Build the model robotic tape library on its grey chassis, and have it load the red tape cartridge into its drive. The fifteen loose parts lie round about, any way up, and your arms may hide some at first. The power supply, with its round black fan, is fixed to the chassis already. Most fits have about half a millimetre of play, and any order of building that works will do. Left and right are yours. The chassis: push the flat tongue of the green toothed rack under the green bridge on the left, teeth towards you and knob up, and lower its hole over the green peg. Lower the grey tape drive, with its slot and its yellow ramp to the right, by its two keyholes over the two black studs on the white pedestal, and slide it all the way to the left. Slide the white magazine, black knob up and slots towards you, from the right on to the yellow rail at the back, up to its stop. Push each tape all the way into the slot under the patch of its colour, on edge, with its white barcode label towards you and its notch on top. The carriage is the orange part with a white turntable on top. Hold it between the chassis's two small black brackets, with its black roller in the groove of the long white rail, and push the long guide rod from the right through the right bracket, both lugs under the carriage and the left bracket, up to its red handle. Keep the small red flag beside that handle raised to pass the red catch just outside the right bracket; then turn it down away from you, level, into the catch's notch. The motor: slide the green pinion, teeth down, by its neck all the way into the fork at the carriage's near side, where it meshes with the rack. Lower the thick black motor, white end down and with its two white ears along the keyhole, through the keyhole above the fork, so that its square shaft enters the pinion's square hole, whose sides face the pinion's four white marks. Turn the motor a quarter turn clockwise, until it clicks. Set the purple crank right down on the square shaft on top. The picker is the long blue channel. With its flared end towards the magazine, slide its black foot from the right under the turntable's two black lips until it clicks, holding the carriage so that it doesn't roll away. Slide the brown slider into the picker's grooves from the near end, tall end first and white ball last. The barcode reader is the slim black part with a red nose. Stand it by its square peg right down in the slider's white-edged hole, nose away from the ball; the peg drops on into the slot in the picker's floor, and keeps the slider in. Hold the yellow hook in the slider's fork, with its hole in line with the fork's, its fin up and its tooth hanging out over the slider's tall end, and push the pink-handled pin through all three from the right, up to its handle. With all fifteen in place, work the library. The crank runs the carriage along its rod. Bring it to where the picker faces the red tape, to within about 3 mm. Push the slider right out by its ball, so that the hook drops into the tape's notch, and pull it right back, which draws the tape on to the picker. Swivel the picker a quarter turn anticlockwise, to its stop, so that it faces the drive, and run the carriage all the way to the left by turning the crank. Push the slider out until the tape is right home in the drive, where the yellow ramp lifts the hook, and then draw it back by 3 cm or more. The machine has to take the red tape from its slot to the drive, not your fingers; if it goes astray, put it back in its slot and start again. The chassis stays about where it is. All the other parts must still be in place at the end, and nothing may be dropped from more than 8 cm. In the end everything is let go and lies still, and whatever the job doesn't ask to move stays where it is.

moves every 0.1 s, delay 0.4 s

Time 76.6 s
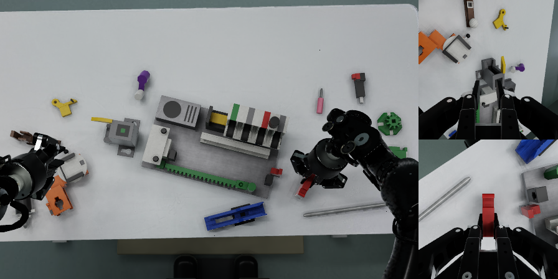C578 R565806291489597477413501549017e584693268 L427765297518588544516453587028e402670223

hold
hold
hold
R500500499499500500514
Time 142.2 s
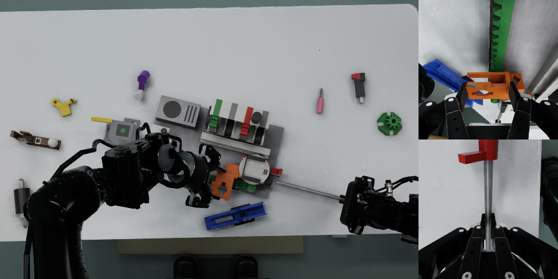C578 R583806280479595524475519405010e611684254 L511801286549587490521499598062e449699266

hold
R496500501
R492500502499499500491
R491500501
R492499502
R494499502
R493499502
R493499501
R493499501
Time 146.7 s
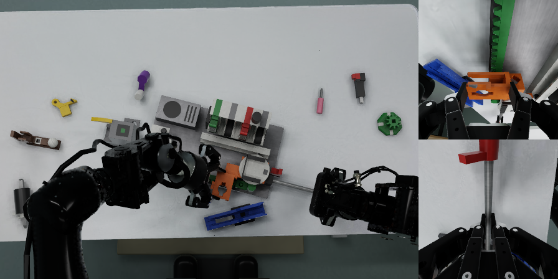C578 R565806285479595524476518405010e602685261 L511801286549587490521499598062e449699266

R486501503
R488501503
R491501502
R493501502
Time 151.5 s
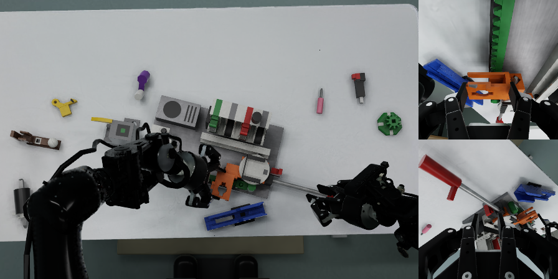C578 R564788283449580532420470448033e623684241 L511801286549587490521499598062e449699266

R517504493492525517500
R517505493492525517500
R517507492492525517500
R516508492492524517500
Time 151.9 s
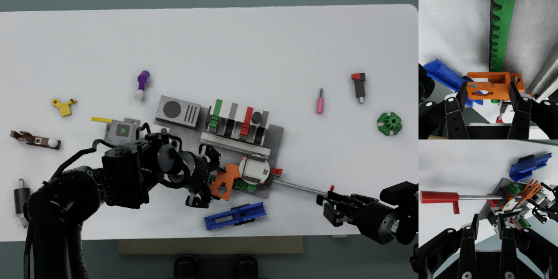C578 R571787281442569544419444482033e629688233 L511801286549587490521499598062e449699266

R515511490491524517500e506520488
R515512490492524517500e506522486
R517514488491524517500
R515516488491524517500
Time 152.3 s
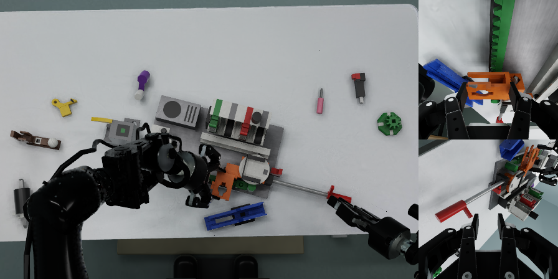C578 R578788279444558559437424516033e631694228 L511801286549587490521499598062e449699266

R517517487491524516500
R518521483489523516500
R514520485491520514500
R511518487493518512500
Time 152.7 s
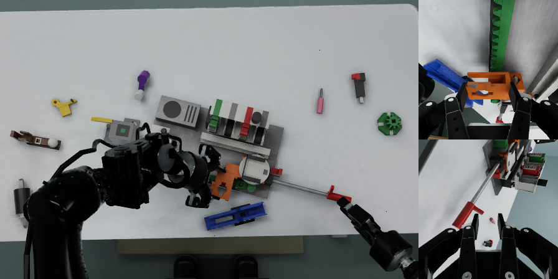C578 R583791278452550572469413539033e633702220 L511801286549587490521499598062e449699266

R508517491494514510500
R506516494495511508500
R501512503498507504500
R497510508499503502500e495515490
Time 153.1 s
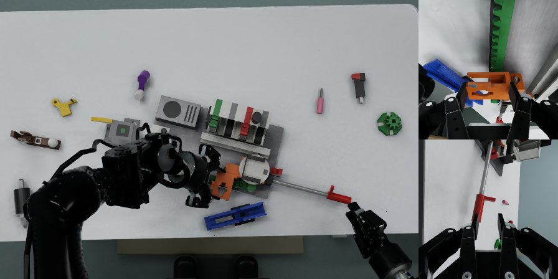C578 R589798274464549580502415553033e634711208 L511801286549587490521499598062e449699266

R498506506e497509491
R501504499
R500503497
R500502499
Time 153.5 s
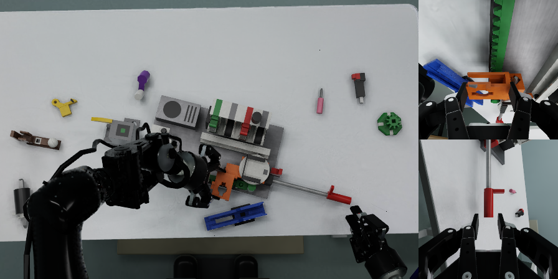C578 R590803275468549581513418555033e632716203 L511801286549587490521499598062e449699266

R500502499
R500502499
hold
hold
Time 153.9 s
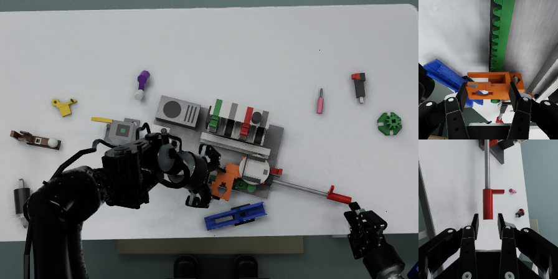C578 R590804274469549581514418555033e632718202 L511801286549587490521499598062e449699266

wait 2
R499503505
R497505508
R496503511
R496503510e496510492
R498502508e495509489
R498504504
R497504504
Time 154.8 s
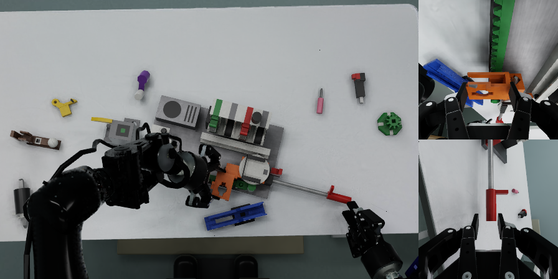C578 R589806276469550581514418556033e631720201 L511801286549587490521499598062e449699266

R497502507
R498501506
R498500504501500500467e497505493
R499499502500500500467e497504492
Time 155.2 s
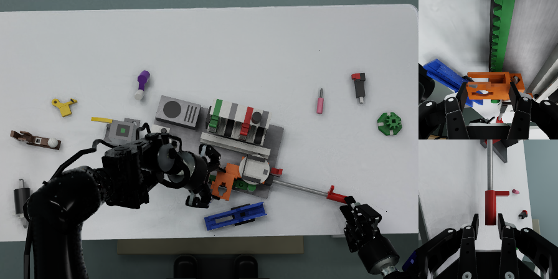C578 R588807279469550581514418556033e629723200 L511801286549587490521499598062e449699266

R500501499499500501481
R500501498500500500483
R500501499500500500483
R500501499499500500483
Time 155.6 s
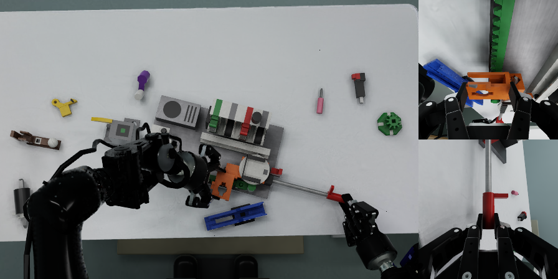C578 R588807281469549581513418555018e629724199 L511801286549587490521499598062e449699266

hold
hold
hold
hold
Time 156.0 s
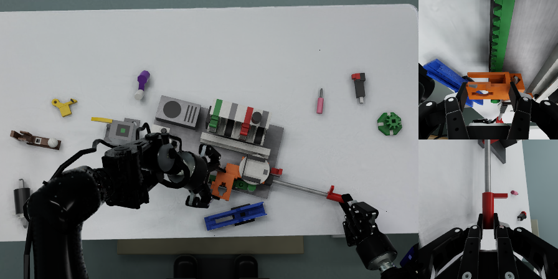C578 R588807281469549581514418555018e628725198 L511801286549587490521499598062e449699266

R498499498
R496497498
R493498499
R491499501
R487498502e495507493
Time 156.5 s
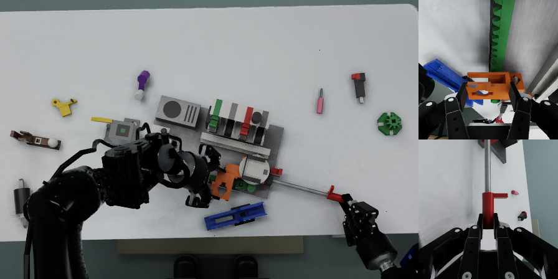C578 R587807281469549581514418555018e628725198 L511801286549587490521499598062e449699266

R484498502e494509492
R485498501
R485498502
R483498502
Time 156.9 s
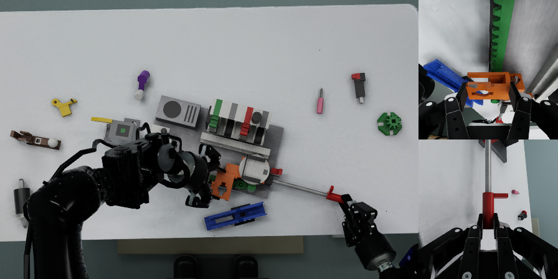C578 R586807281470551581513418556019e628725198 L511801286549587490522499598062e449699266

R482498502
R482498502 L499500501
R482498502 L497500501
R481498502 L493500502
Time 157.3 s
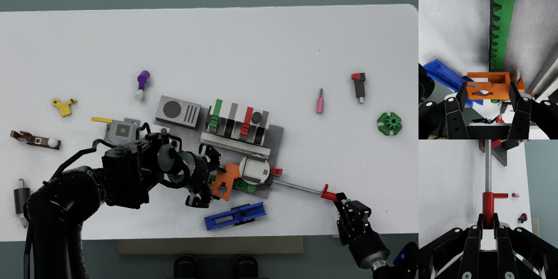C578 R583807282471551581513418556018e626728196 L511801286549587490522499598062e449699266

R482497502 L490500503
R481497503 L488500503
R480498503 L487500503
R480498503e493510499 L486500503
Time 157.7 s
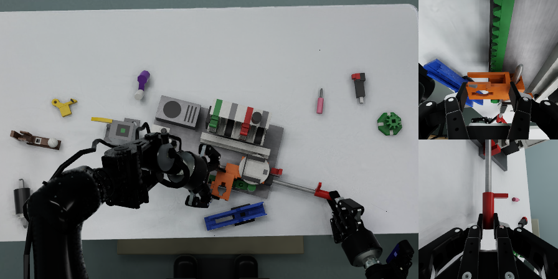C578 R579807283471550581513418556018e625730197 L510801286549587490522499598062e448699266

R481498503 L486500503
R482498503 L486500504
R482498504 L485500504
R481498504 L485500504
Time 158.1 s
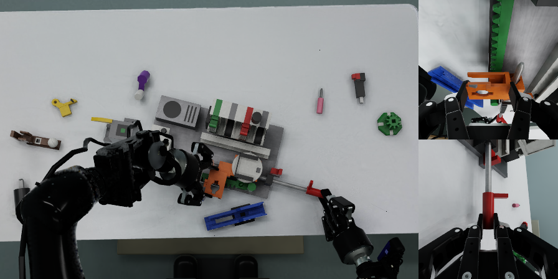C578 R574807284470550581513418556018e623733197 L505801287549587490522499598062e446699266

R482497504 L485500504
R483497504 L486500504
R485497503 L488500503
R487497503 L489500503
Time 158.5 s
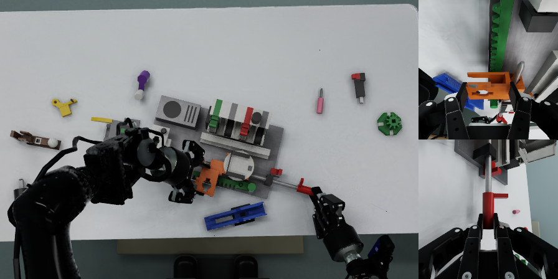C578 R569807285470550581513418556018e621736198 L500800289549587490522499598062e443699265

R488498503 L490500503
R488497503 L490500503
R488497503 L491501503e503496501
R489497502 L492501502e504496501
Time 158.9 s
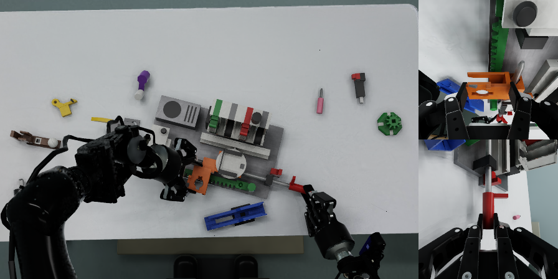C578 R564807286470551581513418556018e619738199 L496800290549587490522499598062e441698265

R492498501 L496500502
R495498501 L498500501
R495498501
R495497501
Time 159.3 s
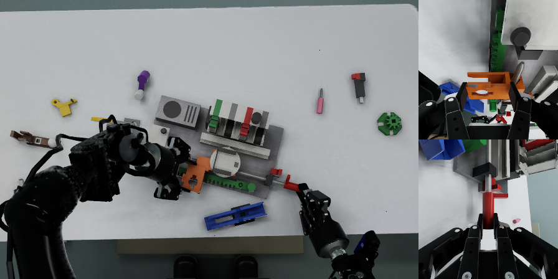C578 R562807287470550581513418556018e618740199 L493801290549587490521499598062e441698265

R495497501
R497498500
R497498500
R497498500
R497498500
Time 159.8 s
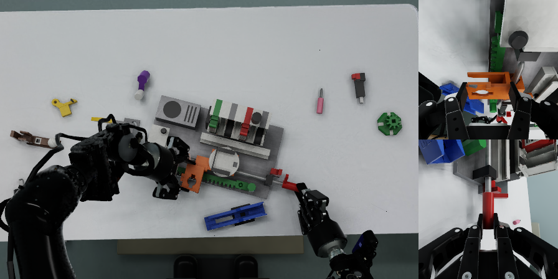C578 R561807287470550581513418556018e618740199 L493801290549587490522499598062e441697265

R498498500
R498498500
R498498500
R498498500
R498498500
R498498500
R498498500
R494498501
R491498502
R492498501
R493498501
R491499502
R491499502
R492499501
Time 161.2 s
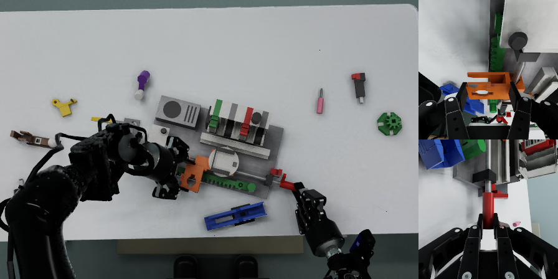C578 R559807288470550581513418556018e617741200 L493801290549587490522499598062e441697265

R492499501
R492499501
R494498501
R495498500
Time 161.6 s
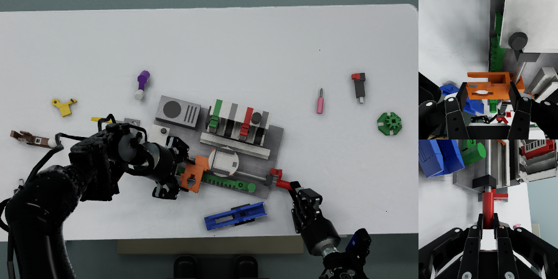C578 R557807288470550581514418556019e616742201 L493801290549587490522499598062e441697265

R496498500
R496498500
R496498500
R496498500
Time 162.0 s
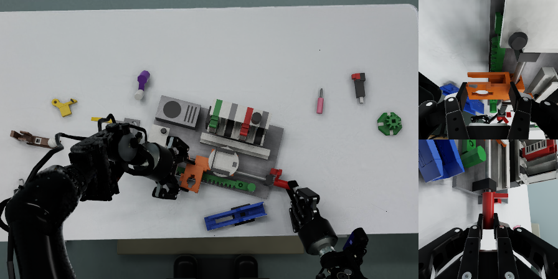C578 R556807289470550581513418556018e615743201 L493801290549587490522499598062e441697265

R496498500
R496498500
R496498500
R496498500
R496498500
R496498500
R496498500
R496498500 L500500500500501501514
R496498500 L500500500500501501514
R496498500 L500500500500500500511
R497498500 L500500497
R497498500 L500500497
R498498500 L500500497
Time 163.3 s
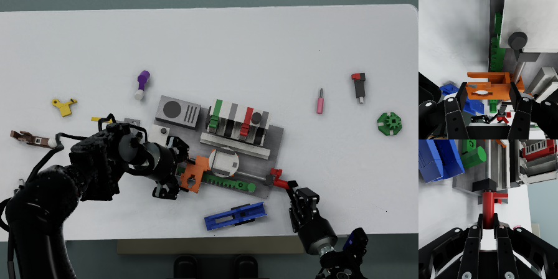C578 R556807289470550581513418556018e615743201 L493800291548587491521498598072e441697265

R498499500
R498499500 L494490500
R498498500 L489480502
R498498500 L486475506
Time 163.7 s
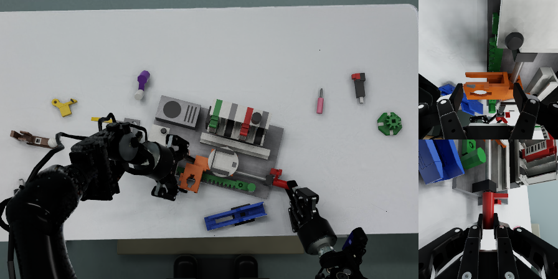C578 R556807289470550581513418556018e615743201 L493801291548587490522499598074e441696265

R498499500 L486475505
R498499500 L492485504
R498498500 L497495502
R498498500
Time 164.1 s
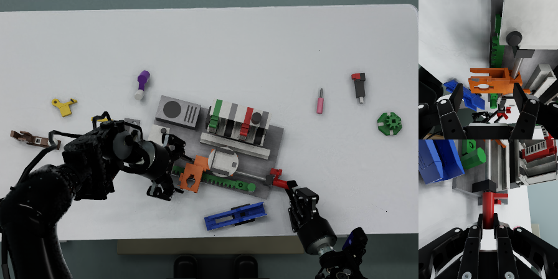C578 R556807289470550581513418556018e615743201 L489794291548587490522499598074e439693264

R498499500
R498499500
R498498500
R498498500
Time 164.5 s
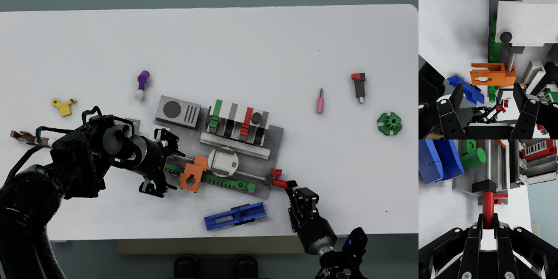C578 R556807289470550581513418556018e615743202 L487791292548587490522499598074e437689263

R498499500
R498499500
R498498500
R498498500
R498499500
R498499500
R498499500494500502490
R498500500487500503490
R500499500485500503490
R501499500485500504490
R501499501485500504490
R501499501485500503490
R501499501485500503490
R501499501486500503490
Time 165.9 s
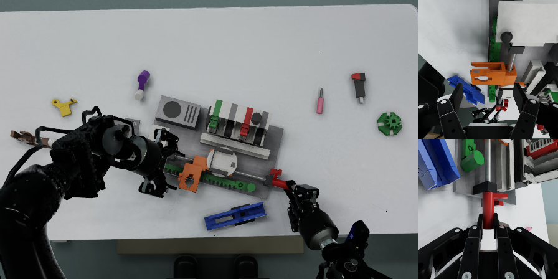C578 R555808288467564569518432571018e618740205 L487791292548587490522499598074e436689263

R501499501486500504490
R501499501485500504490
R501499501485500503490
R501499502485500503490
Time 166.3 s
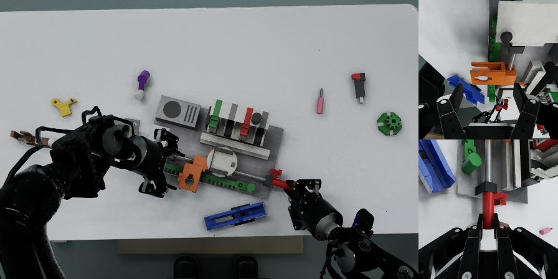C578 R555808287463576554521451584019e620738212 L487791292548587490522499598074e436689263

R501499502485500504490
R501499502485500504490
R501499502485501504490e500484529
R500499502485501503490e500482531
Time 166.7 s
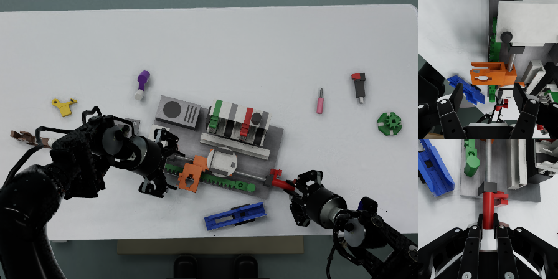C578 R554808287458583536523472593018e620736219 L487791292548587490522499598074e436689263

R501499502485500503490
R501499502485500503490
R501499502491500502490
R501498503
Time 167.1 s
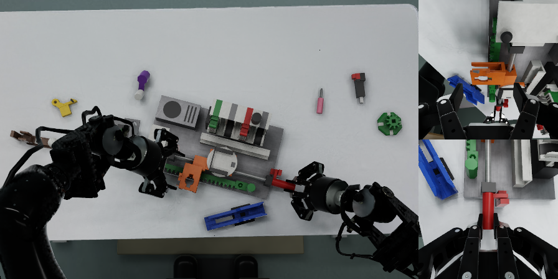C578 R554808286452586516525495597019e620731229 L487791292548587490522499598074e436689263

R501499502
R501499502
R501499502
R501499502
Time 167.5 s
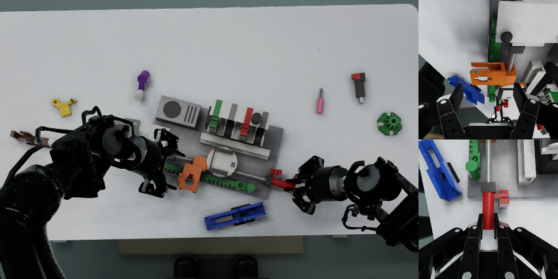C578 R554808286449586504524509597019e619725238 L487791292548587490522499598074e436689263

R501499502
R501499502
R500499502
hold
hold
hold
R500500501501500500514
R500500501501500500514
R500500501501500500511
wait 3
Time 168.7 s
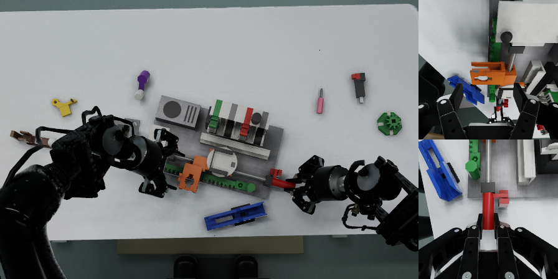C578 R554808286449586505524509597029e619725238 L487791292548587490522499598074e436689263

hold
R506491499
R512481499
R516476500
R516475500
R510485501
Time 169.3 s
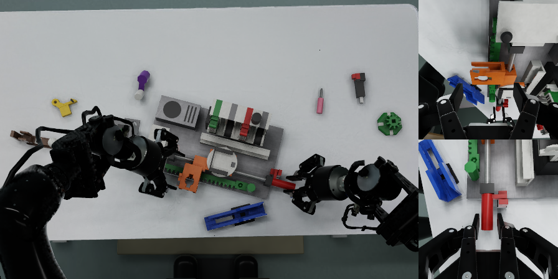C578 R554807286449586505524509597031e620723238 L487791292548587490522499598074e436689263

R504495502
hold
hold
R508494500501498498500 L493496503500496500500
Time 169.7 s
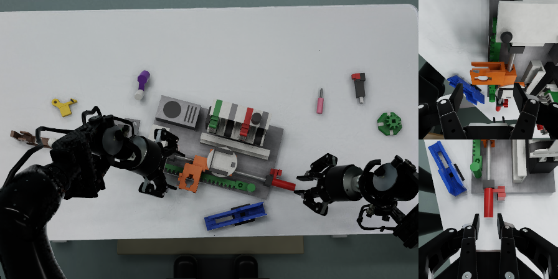C578 R560799285449586505524509597031e624716237 L487791292548587490522499598074e436689263

R516490499503496496500 L485492505500491500500
R530482502507493494500 L474489509500483500500
R539477501509491492500 L469486511500477500500
R546472503510490491500 L468486511500472500500
R548470503511489490500 L471487511500470500500
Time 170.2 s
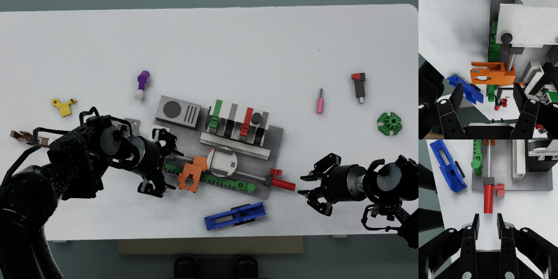C578 R563797285451587505521506597031e626710236 L485789293549587493516499599074e433687262

R547469505511490490500 L474491509500469500500
R544470505511491492500 L477492509500469499500
R538473506510492493500 L481495507500469499500
R533476505509493493500 L483498509500469500500
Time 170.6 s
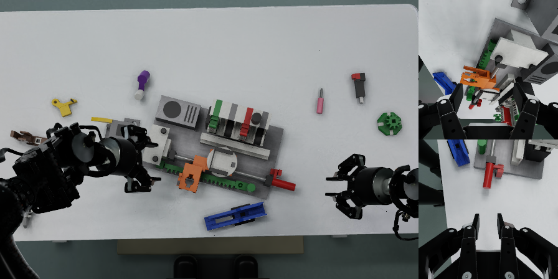C578 R580787284461592509505493600031e629695232 L473784297548587512477499597074e423682256

R525479505508493495500 L484502508499469500500
R521482505506495496500 L485505508500469499500
R516487504505497497500 L485509508499470499500
R513489505504497497500 L485511510499471499500
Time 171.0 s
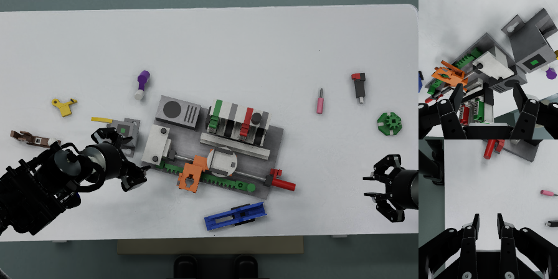C578 R597778284470594515491481598031e631682225 L465782302537587533435499576074e416680250

R507494503 L487512512500476500500
R502496505 L488514511499480500500
R500498502 L490515512499485500500e502520507
L492517513500489500500e502522506
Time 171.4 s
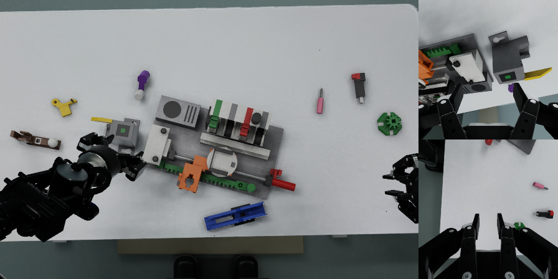C578 R603773284473595519484477596031e631677221 L458785307519586547408499538074e415683250

L496519509499494500500
Re495491504 L501517506
Re495491504 L503509503
R499497504 L502504500
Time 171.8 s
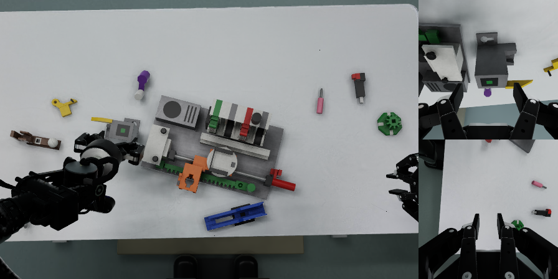C578 R604772285474595520483476595031e630676221 L453790313507586550401499515074e417689253

L502501500
R502502498 L502501500
R502501499
hold
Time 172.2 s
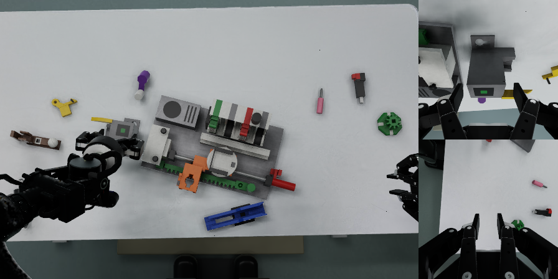C578 R604771286474594520483475595031e629674221 L453794314506587550401499514074e418693255

hold
hold
hold
hold
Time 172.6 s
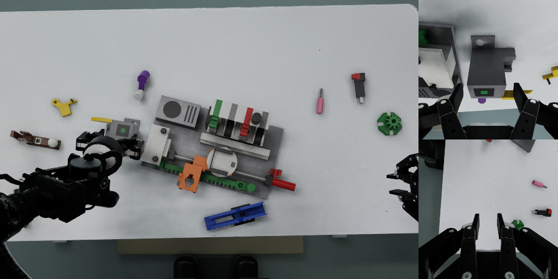C578 R604772285474595519483476595031e629674221 L453794314506587550401499514074e419693255

L501507504
L501513507
L501514506
L501511505
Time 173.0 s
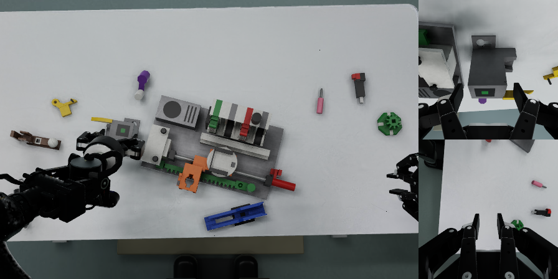C578 R604772285474595520483476595031e629674222 L453794314506587550401499514074e419694255

L501509504e499513500
L501505503e497511498
L498506501
L498506503
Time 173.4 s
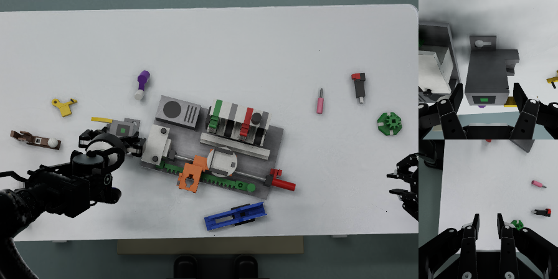C578 R604772285474595520483476595031e629674222 L454799317506587550401500514074e420697257

L500507503
L501507503
L501504502
L501502500500500500460
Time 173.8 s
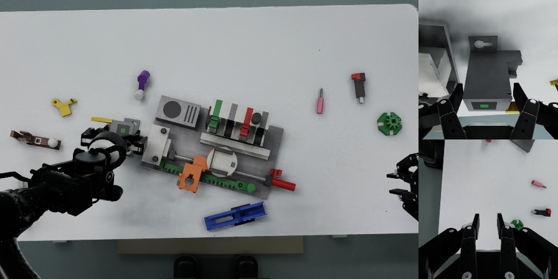C578 R604772285474595520483476595031e629674222 L454801318506587550401499514074e421700257

L500500500500500500460e497504498
L500500500500500500460e497504498
L497502498500499500460
L497502498500499500460
